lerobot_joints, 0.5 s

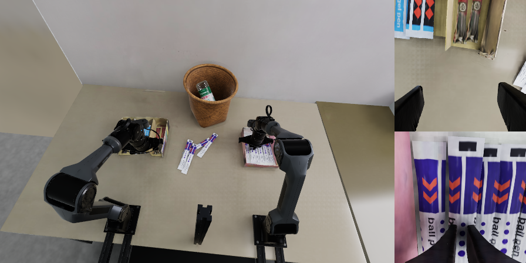R joints 10 123 -75 0 47 3, 385 -257 22, 3 -1 -100, 5 -100 1, 8. L joints -13 77 -49 -1 55 -23, 256 234 146, 22 -5 -97, 22 -97 10, 69. Camera -153 4 926, 56 2 -83, 8 -100 3
{"right_j1.pos": 9.8, "right_j2.pos": 122.7, "right_j3.pos": -75.0, "right_j4.pos": -0.3, "right_j5.pos": 47.3, "right_j6.pos": 3.0, "right_grip.pos": 8, "left_j1.pos": -13.4, "left_j2.pos": 76.7, "left_j3.pos": -49.4, "left_j4.pos": -0.8, "left_j5.pos": 55.1, "left_j6.pos": -23.0, "left_grip.pos": 69}

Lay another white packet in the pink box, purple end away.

{"right_j1.pos": 10.2, "right_j2.pos": 123.3, "right_j3.pos": -74.6, "right_j4.pos": -0.4, "right_j5.pos": 46.5, "right_j6.pos": 3.0, "right_grip.pos": 0, "left_j1.pos": -12.9, "left_j2.pos": 76.6, "left_j3.pos": -49.2, "left_j4.pos": -0.7, "left_j5.pos": 55.1, "left_j6.pos": -22.9, "left_grip.pos": 70}
